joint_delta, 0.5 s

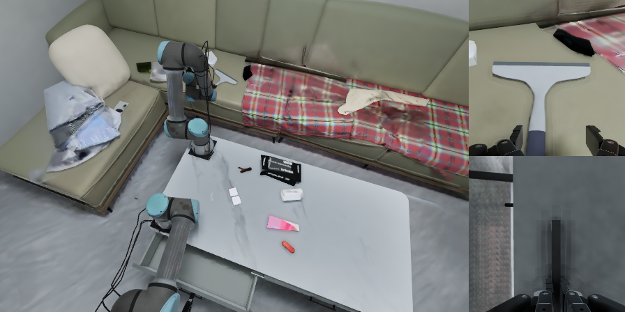R joints 14 -18 72 -56 -77 -89, 276 -573 57, 0 100 -3, 1 3 100, 11. L joints 192 -58 134 -207 -113 204, -145 794 217, 25 67 -69, 94 -35 0, 76. Camera 463 -425 1453, -16 46 -87, 94 33 0

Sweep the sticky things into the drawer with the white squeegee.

R500500500500500500489 L525603450388451499482
